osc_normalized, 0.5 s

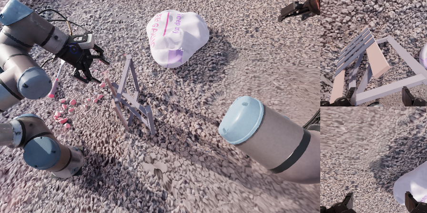R 374 -533 425, 49 2 -87, 1 100 3, 88. L 258 213 339, -7 -54 -84, 87 -44 22, 77. Camera -188 24 894, 45 -3 -89, -10 -100 -2

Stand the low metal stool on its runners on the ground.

[0.000, 0.000, 0.000, 0.000, 0.000, 0.000, -1.00, 0.026, 0.062, -0.039, -0.097, 0.104, 0.300, -0.77]
